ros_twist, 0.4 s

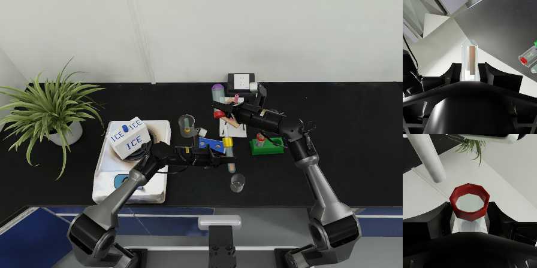R 370 -28 447, 54 82 -20, -44 48 76, 38. L 248 -61 339, 7 -97 -24, 57 24 -79, 22. Camera -117 17 998, 57 1 -82, 0 -100 -2

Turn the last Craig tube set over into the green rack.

right_twist: {linear: {x: 0.000, y: 0.000, z: 0.000}, angular: {x: 0.00, y: 0.00, z: 0.00}}
right_gripper: {position: 0.000}
left_twist: {linear: {x: 0.000, y: -0.001, z: 0.000}, angular: {x: 0.00, y: 0.00, z: 0.00}}
left_gripper: {position: 0.000}
